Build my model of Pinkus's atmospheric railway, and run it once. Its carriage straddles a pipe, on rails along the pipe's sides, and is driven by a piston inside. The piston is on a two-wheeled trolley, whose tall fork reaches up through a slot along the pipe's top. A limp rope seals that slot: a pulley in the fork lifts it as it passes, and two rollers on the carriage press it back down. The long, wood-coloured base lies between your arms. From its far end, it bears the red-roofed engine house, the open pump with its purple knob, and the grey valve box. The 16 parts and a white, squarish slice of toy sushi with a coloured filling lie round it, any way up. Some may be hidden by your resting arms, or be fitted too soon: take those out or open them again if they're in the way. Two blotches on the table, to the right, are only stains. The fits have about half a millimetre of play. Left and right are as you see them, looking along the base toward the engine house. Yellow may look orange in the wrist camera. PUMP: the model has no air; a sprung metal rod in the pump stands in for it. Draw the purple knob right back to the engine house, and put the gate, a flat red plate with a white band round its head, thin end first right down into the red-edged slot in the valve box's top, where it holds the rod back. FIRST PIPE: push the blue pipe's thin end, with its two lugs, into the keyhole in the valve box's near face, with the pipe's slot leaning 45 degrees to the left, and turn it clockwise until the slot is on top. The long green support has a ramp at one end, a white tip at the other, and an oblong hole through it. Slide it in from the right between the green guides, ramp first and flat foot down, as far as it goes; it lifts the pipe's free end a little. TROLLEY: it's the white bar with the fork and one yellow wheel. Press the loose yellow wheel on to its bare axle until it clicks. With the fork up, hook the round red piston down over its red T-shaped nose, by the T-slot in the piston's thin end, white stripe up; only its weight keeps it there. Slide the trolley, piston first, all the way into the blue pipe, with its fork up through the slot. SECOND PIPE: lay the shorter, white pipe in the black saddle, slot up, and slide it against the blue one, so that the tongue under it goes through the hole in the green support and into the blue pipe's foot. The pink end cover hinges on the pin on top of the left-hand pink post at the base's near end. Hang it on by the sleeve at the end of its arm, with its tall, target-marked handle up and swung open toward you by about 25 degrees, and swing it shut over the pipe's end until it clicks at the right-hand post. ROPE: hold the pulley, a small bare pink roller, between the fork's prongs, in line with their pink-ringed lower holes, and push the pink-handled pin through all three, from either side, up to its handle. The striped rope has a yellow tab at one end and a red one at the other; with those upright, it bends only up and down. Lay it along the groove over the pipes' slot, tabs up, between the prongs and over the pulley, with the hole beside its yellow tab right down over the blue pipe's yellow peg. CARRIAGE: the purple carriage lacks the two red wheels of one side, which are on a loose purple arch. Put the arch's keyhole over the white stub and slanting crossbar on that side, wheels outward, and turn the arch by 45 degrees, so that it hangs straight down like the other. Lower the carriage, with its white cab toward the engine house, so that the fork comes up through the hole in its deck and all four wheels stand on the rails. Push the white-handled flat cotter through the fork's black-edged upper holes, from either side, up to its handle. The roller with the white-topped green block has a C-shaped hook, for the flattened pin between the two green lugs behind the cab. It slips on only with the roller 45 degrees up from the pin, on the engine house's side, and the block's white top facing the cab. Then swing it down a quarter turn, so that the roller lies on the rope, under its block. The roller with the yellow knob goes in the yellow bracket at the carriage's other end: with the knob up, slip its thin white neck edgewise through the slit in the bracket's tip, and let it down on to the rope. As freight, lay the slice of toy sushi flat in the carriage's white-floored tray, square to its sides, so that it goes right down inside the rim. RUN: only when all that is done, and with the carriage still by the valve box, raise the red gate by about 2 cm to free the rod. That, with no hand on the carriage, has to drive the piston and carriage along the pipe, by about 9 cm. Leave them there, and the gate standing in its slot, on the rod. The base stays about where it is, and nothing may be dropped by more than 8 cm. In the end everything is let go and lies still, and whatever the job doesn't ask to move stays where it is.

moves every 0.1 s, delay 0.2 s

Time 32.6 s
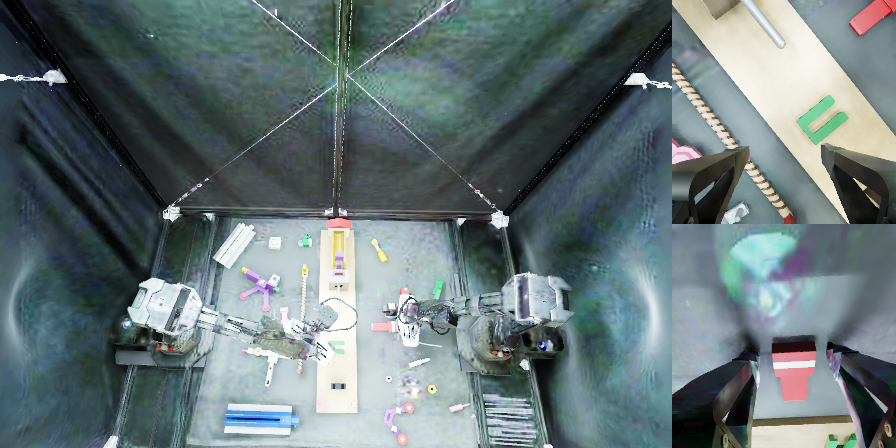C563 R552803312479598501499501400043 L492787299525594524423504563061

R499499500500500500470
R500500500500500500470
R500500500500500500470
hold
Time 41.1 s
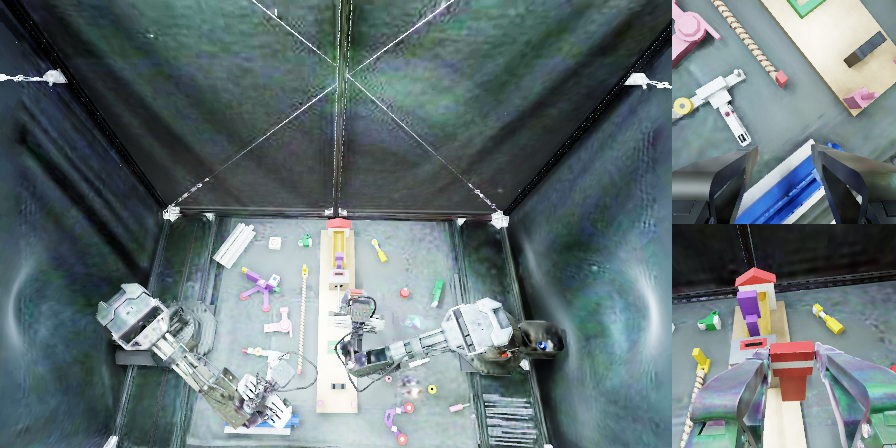C563 R519759328504531595600503494031 L466779262526594524423505563045

R497493502504497499490
R498495501503499500490
R499496501
R500496500
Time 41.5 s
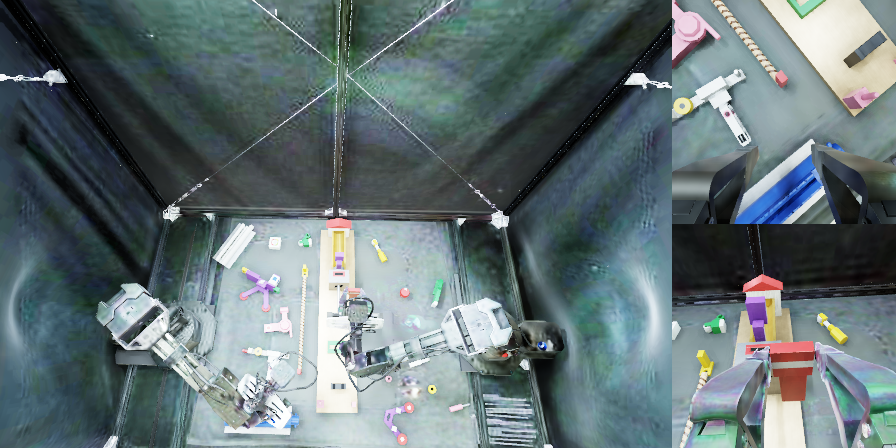C563 R517758328502528596600500498031 L466779262526594524423505563045

R500496501
R499495501
R499496501
R500498500
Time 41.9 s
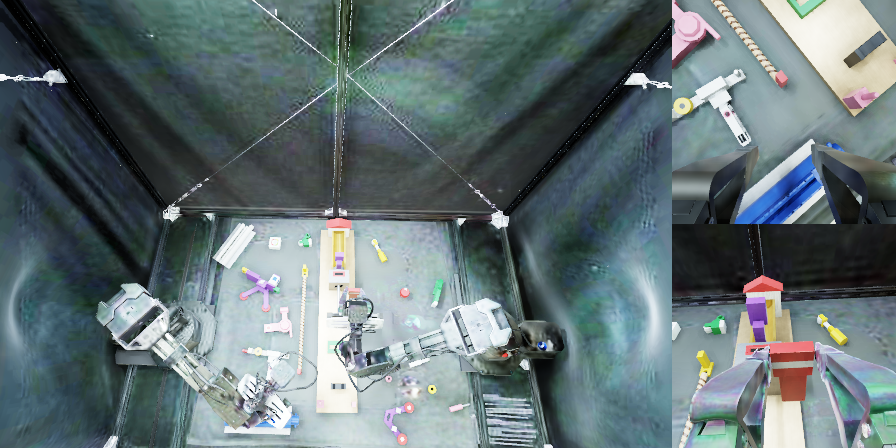C563 R517758328502527596600500498031 L466779262526594524423505563045

hold
R500498500
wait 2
L503478506501497500500
L506455512501494499500
L508440518502492499500
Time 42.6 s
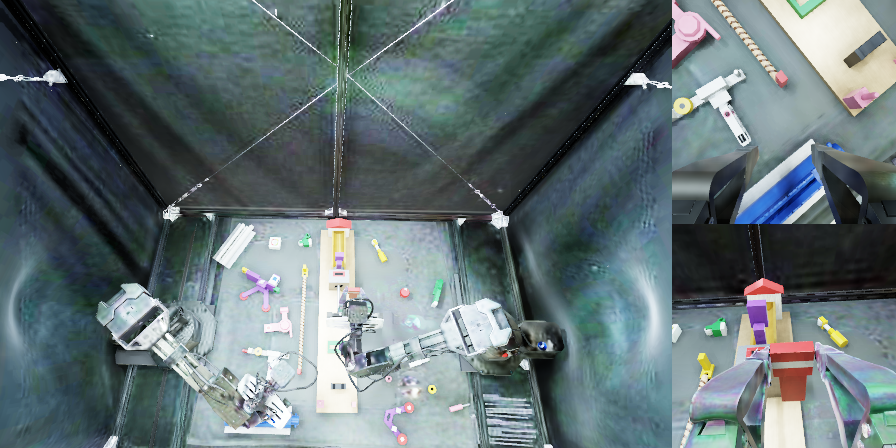C563 R517757328502526597600500498031 L466779263525594524423505563045

L508436519502492500500
L508436519502492500500
L507436519502492500500
L508437522502491500500
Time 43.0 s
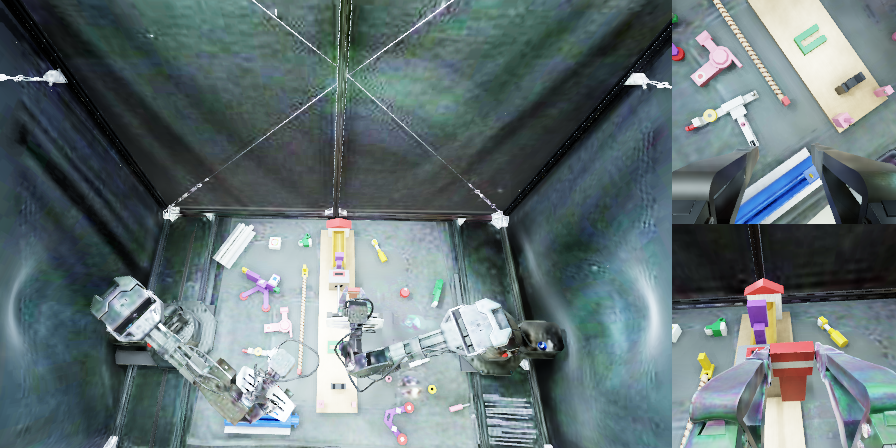C563 R517757328502526597600500498031 L469759268524593529418504556045

L511438526502491500500
L513453531502491500500
L515469534503492500500
L516480535503493500500
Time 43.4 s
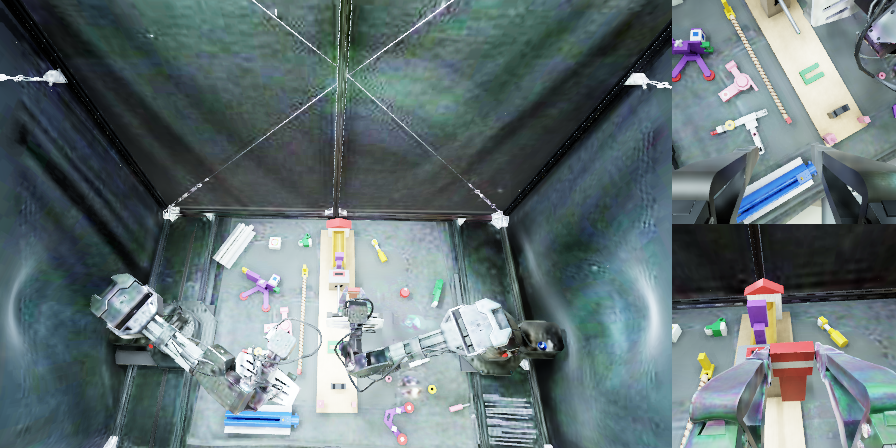C563 R517757328502526597600500498031 L472737275521592532412503548045

L512489523502495500500
L513495525502496501500
L516499530502496501500
L519501538502494501500
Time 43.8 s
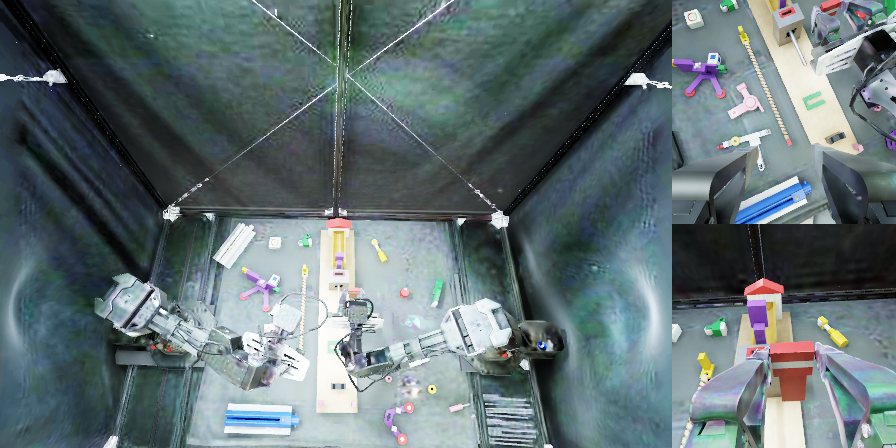C563 R517757328502526597600500498031 L476730286519591536409503541045

L514501529502495500500
L514502528502496500500
L517502530502497500500
L520503537502495501500
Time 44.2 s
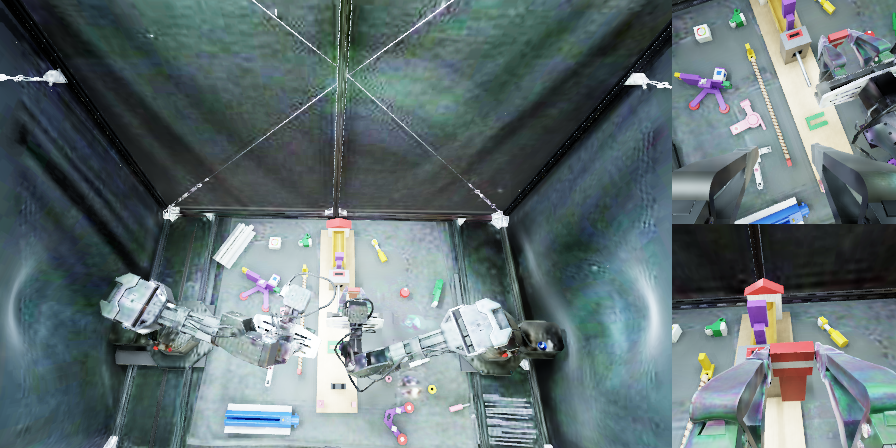C563 R517757328502526597600500498031 L481729296517591538407502536045

L515502528501496501500
L514502528501496500500
L516502531501496500500
L519502538502495500500
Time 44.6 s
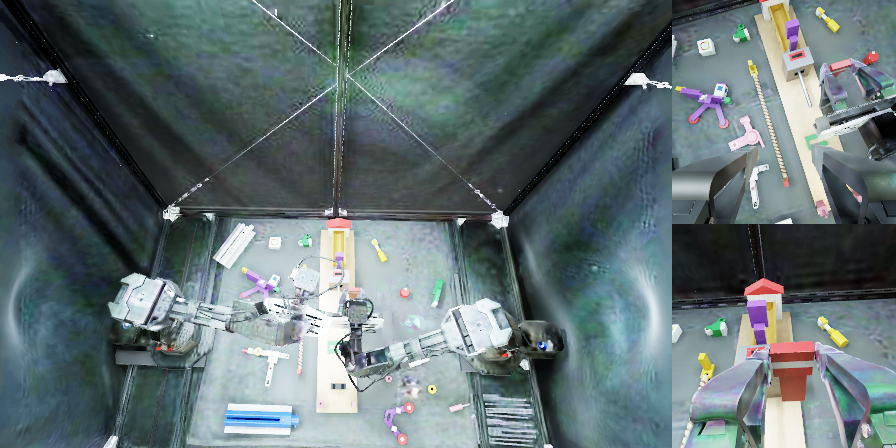C563 R517757328502526597600500498031 L486729307515590540405501531045

L514502529502496500500
L514502528502497500500
L516501531501497500500
L519502539501495500500
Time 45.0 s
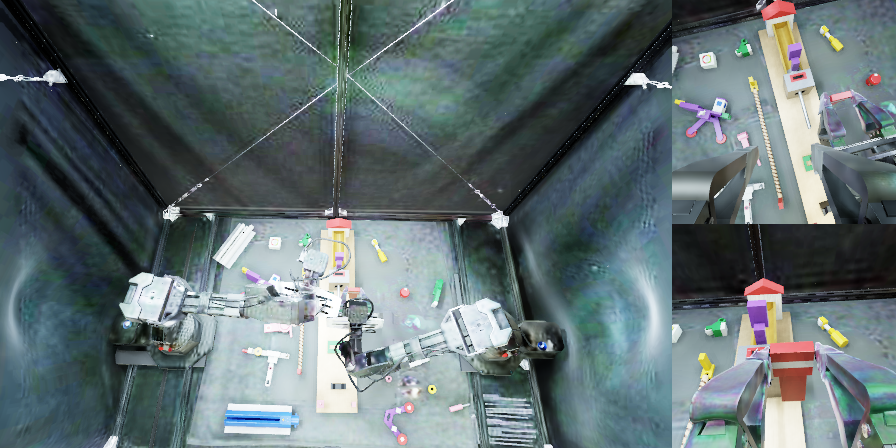C563 R517757328502526597600500498031 L491729317513590542404501526045

L514502530501496500500
L513506528502496500500
L515509529502496500500
L518512536502494501500
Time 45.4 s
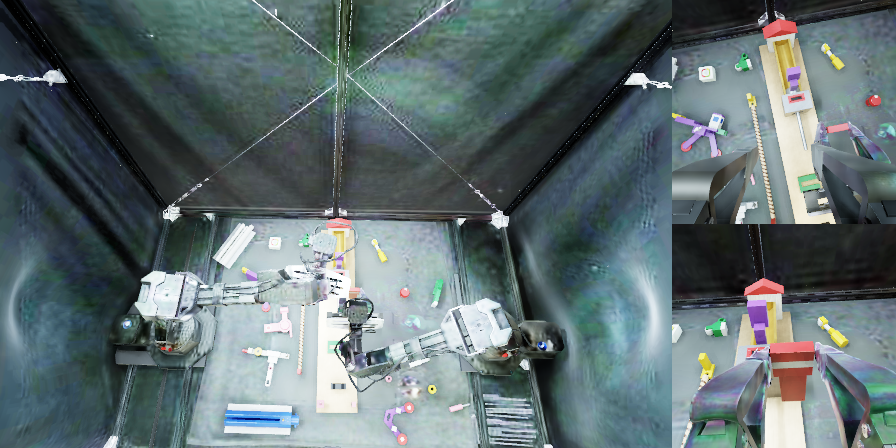C563 R517757328502526597600500498031 L496729328511589544402501522045

L512509528501496501500
L510516524501496500500
L511523522502496499500
L513531526502494500500
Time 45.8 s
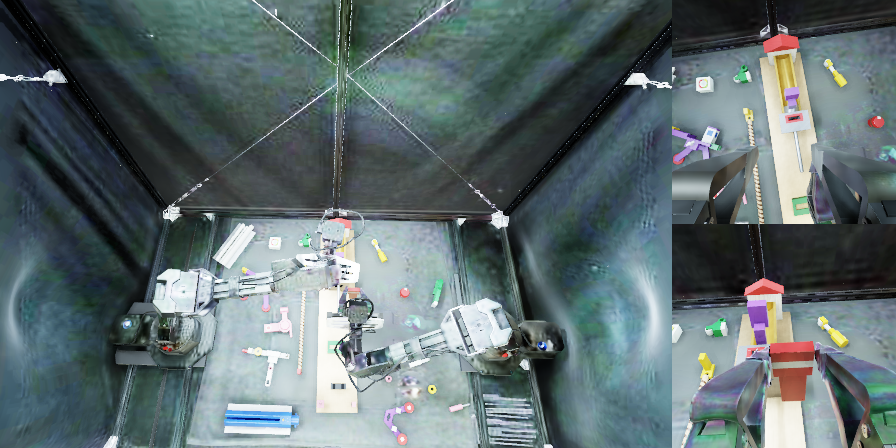C563 R517757328502526597600500498031 L500733338508589546401501516045

L508525520502495501500
L506528517501496501500
L506533515501496501500
L507540517502495501500
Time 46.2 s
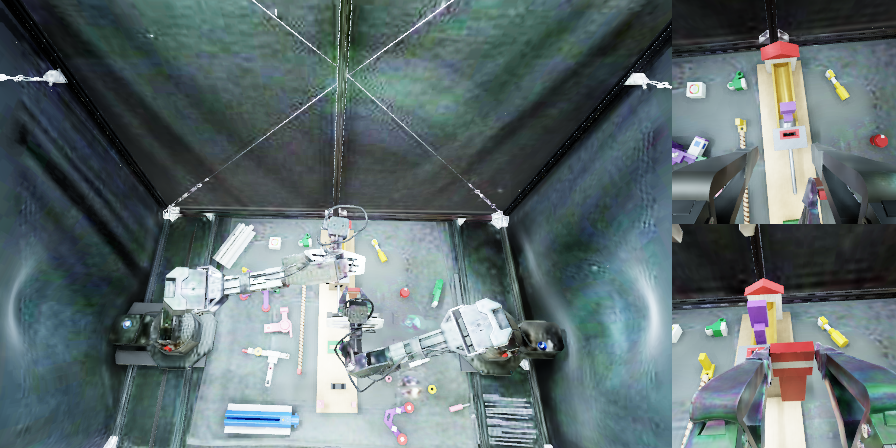C563 R517757328502526597600500498031 L504740345507588548401502511045

L504530514501496501500
L503530513501497501500
L504533515501496501500
L505536516502496501500
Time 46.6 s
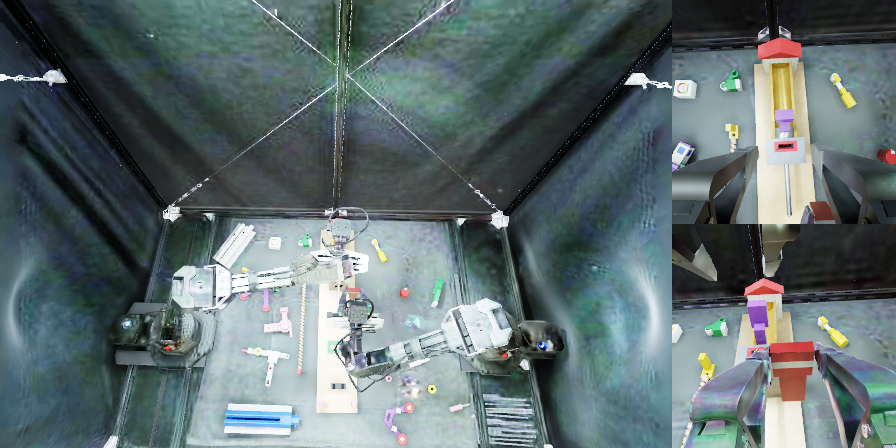C563 R517757328502526597600500498031 L507751349505587549400502507045

L503529513501497501500
L500524511
L499520511
L498519511
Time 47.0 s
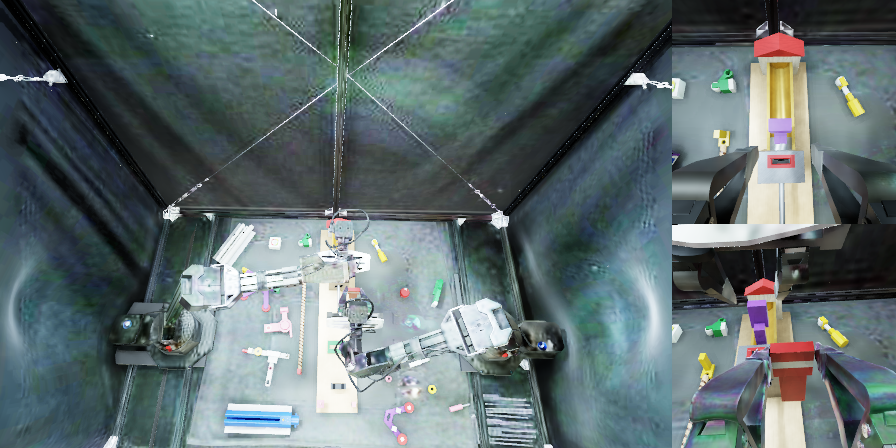C563 R517757328502526597600500498031 L509760353503587550400501503045

L498516509
L498514508
L499511506
L498510505
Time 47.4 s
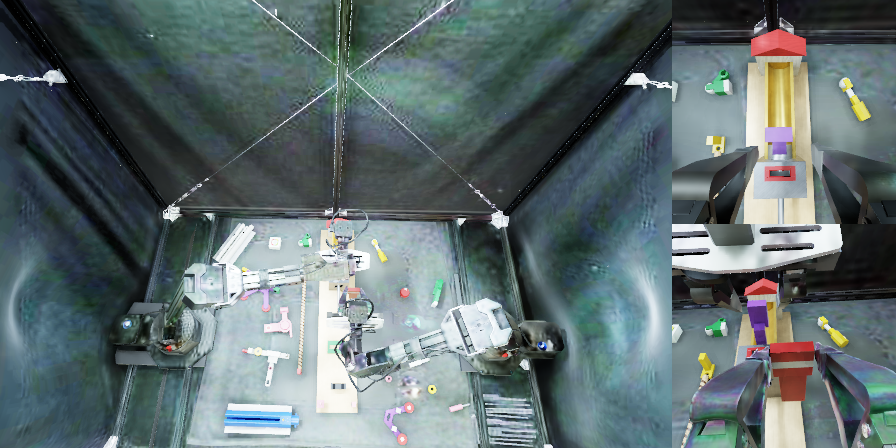C563 R517757328502526597600500498031 L509765356503587550400501503045

L498510505
L498510506
L497511507
L497508505
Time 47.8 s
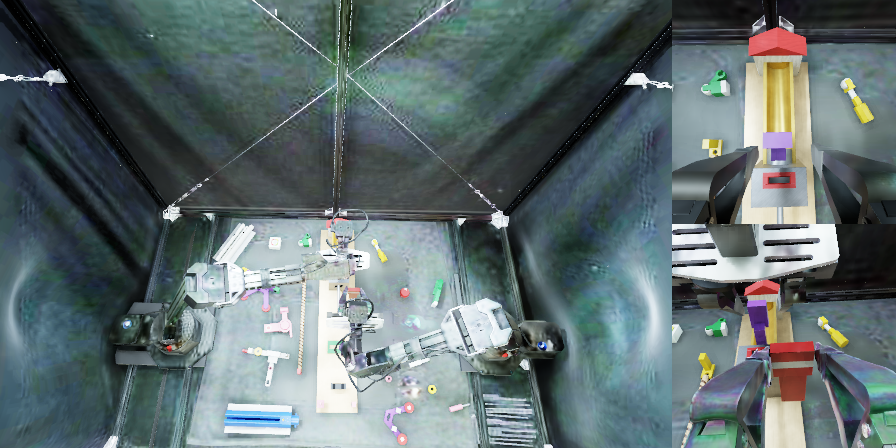C563 R517757328502526597600500498031 L509768357503587550400501503045

L497505504
L498504502
L498504501
L498503501
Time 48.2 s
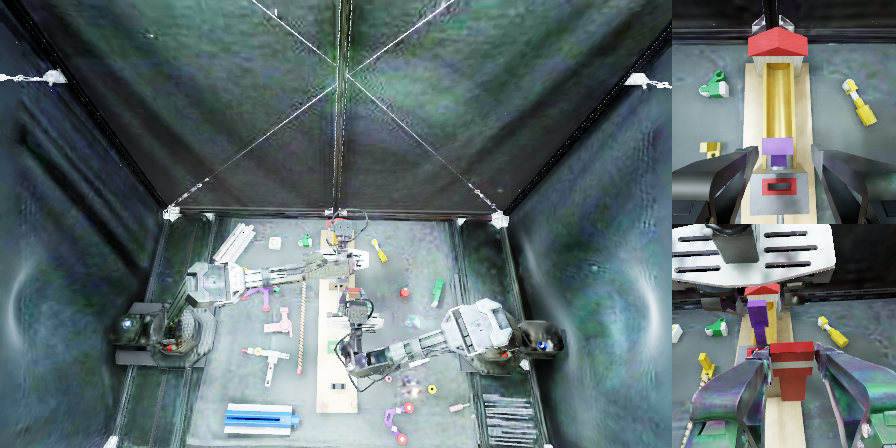C563 R517757328502526597600500498031 L509769359503587550400501503045

L498502501
L499502501
hold
hold
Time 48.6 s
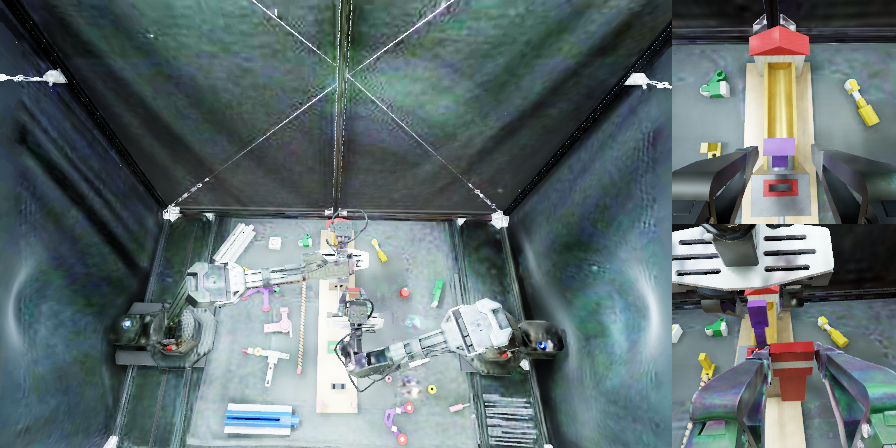C563 R517757328502526597600500498031 L509770359502587550400501502045

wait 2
L500500500501499500460
L500500500500499500460
L500499500500500500470
L502499499500501499475
L502499498500501499475
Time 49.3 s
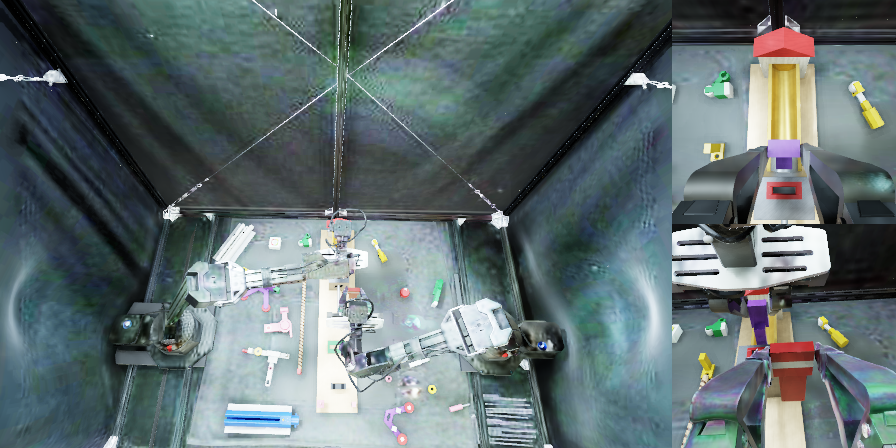C563 R517757328502526597600500498031 L508770359500586551400500501026

L502500498500501499475
L502500498
L502499499
L502499499
L502500499
L501500498
L502500498
L502499498
L501499498
L502499498
L502500498
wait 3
L501499505
L501499511
L502500516
L502499520
L502500523
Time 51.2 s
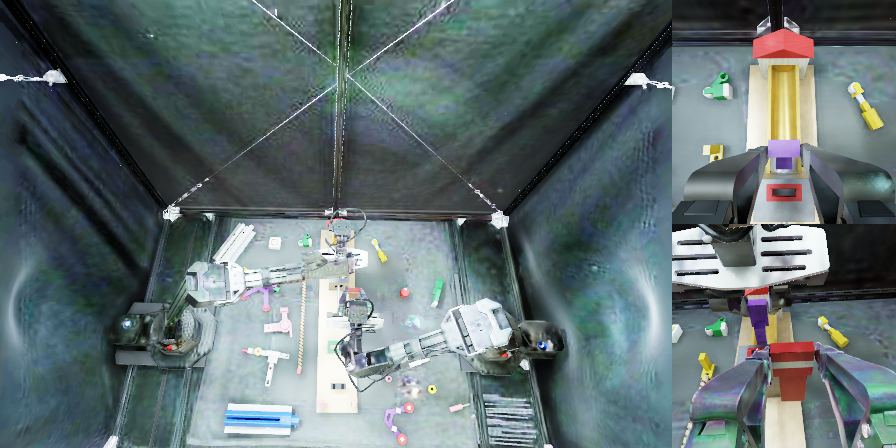C563 R517757328502526597600500498031 L508770360501586551400500502026

L502499525
L501500526
L502499527
L502500527
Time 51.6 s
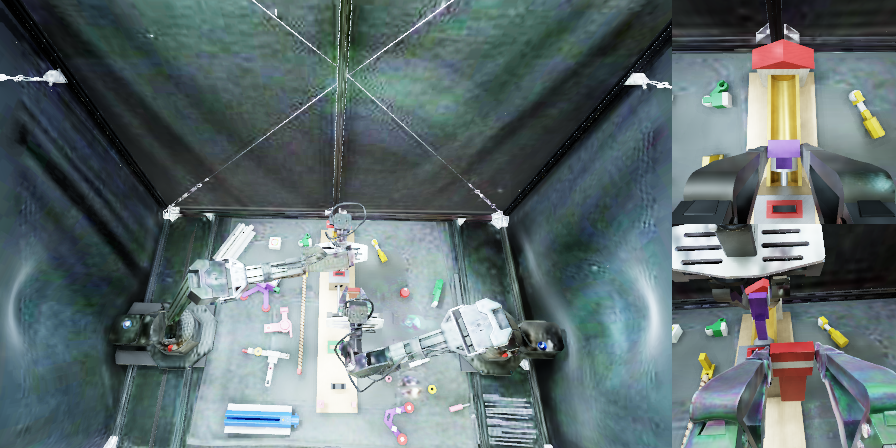C563 R517757328502526597600500498031 L508770365501587550400500502026

L502499527
L502499527
L502499526
L501499527
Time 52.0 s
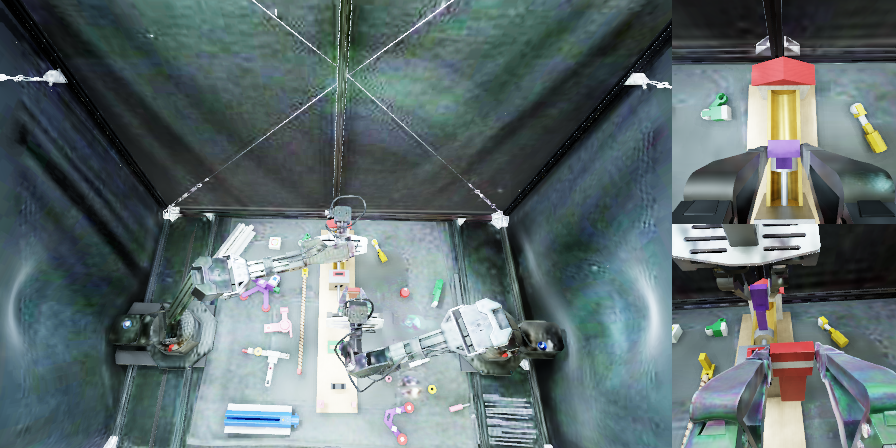C563 R517757328502526597600500498031 L508770370501587550400500502026

L501499527
L502499527
L502499526
R497500505 L502499523
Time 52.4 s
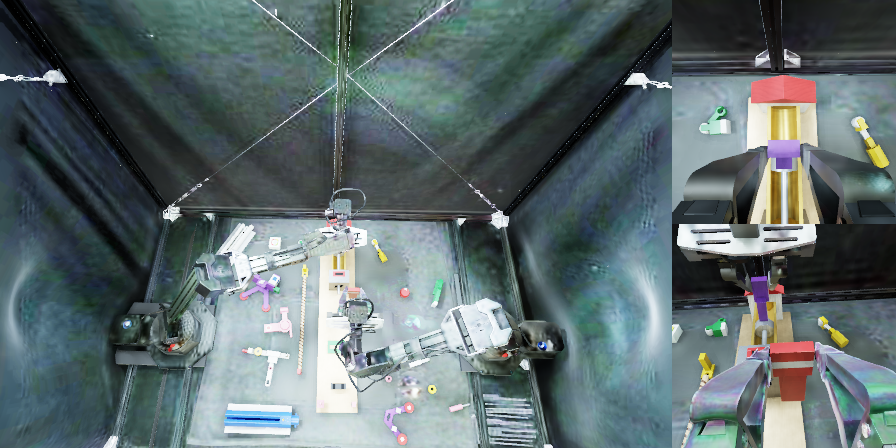C563 R517757328502526597600500498031 L508770377501587550400500502026

R495500511 L501499520
R493500516 L501499517
R492500518 L501499516
R491501517 L501499516
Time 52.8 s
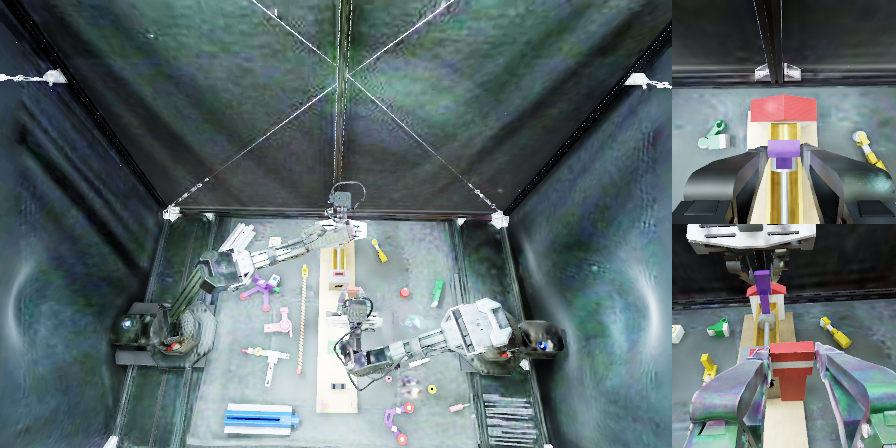C563 R516757329501526596600501499031 L508770382501587550400500502026

R491502517 L502499515
R491503516 L502499514
R493502515 L502499512
R493503513 L502499509
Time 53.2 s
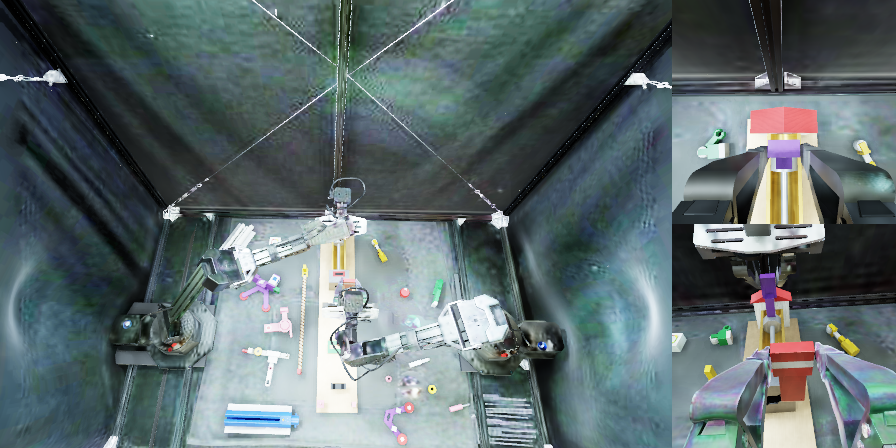C563 R514757335501527596600501499031 L508770386501587550400500502026

R494502512 L501500506
R494503512 L501499504
R494503511 L502499503
R495502511 L502499503
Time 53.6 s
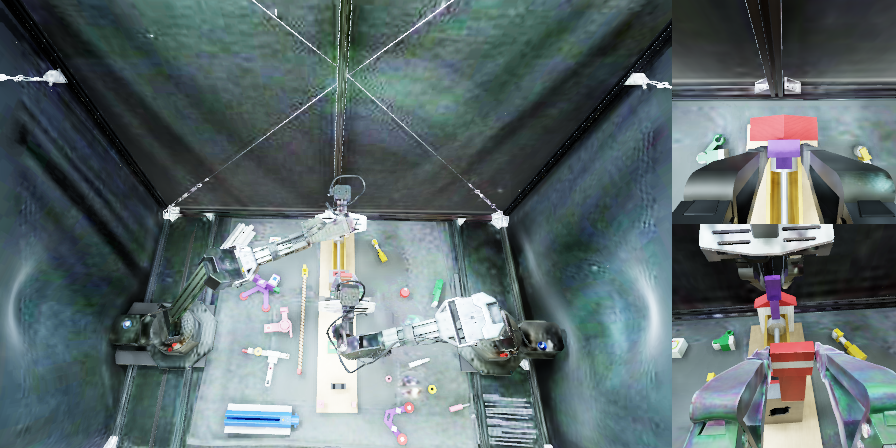C563 R512757339501527596600501499031 L508770387501587550400500502026

R495502509 L502499503
R496503509 L502499503
R496503508 L502499503
R496502508 L502499503
